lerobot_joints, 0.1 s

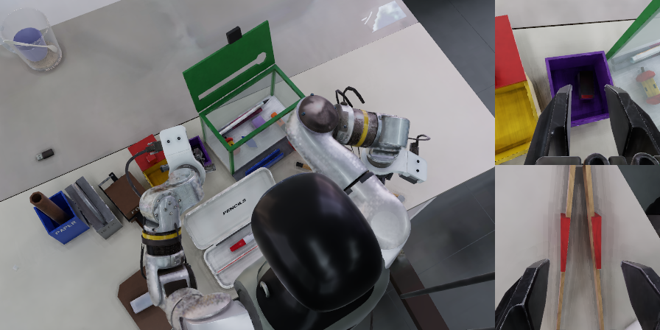R joints -103 -11 -122 -42 -66 70 -24, 125 -253 57, -12 4 -99, -73 67 12, 53. L joints -40 15 -11 -7 -76 72 51, 351 31 76, 64 -30 -70, -25 -95 18, 24. Camera -51 124 968, 34 -19 -92, -49 -87 0
{"right_j1.pos": -102.9, "right_j2.pos": -11.3, "right_j3.pos": -121.7, "right_j4.pos": -41.5, "right_j5.pos": -65.6, "right_j6.pos": 69.8, "right_j7.pos": -24.4, "right_grip.pos": 65, "left_j1.pos": -40.3, "left_j2.pos": 15.0, "left_j3.pos": -11.1, "left_j4.pos": -6.6, "left_j5.pos": -75.5, "left_j6.pos": 71.6, "left_j7.pos": 50.8, "left_grip.pos": 30}

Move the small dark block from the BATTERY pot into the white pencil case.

{"right_j1.pos": -102.8, "right_j2.pos": -11.3, "right_j3.pos": -121.0, "right_j4.pos": -41.6, "right_j5.pos": -65.5, "right_j6.pos": 70.0, "right_j7.pos": -24.2, "right_grip.pos": 66, "left_j1.pos": -40.3, "left_j2.pos": 15.0, "left_j3.pos": -11.1, "left_j4.pos": -6.6, "left_j5.pos": -75.5, "left_j6.pos": 71.6, "left_j7.pos": 50.8, "left_grip.pos": 28}
